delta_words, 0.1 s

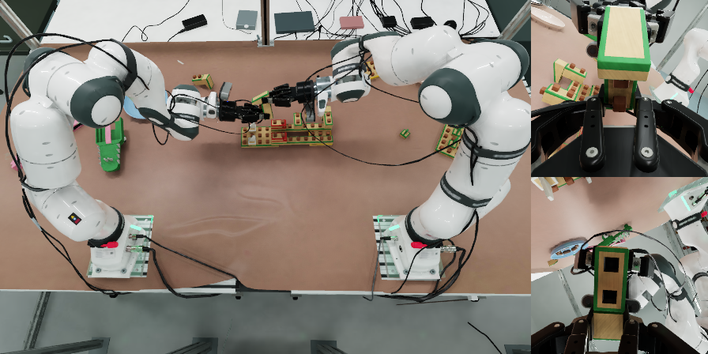R -19 842 699, -99 13 -5, -1 -41 -91, 32. L -14 899 669, 100 8 -6, -1 -50 -86, 32. Camera 1087, -2 91 42, 100 2 0

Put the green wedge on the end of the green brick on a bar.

R left 5 up 37 away 16 tipleft 1 close 32 L right 3 down 41 near 20 cw 1 tipleft 3 close 32
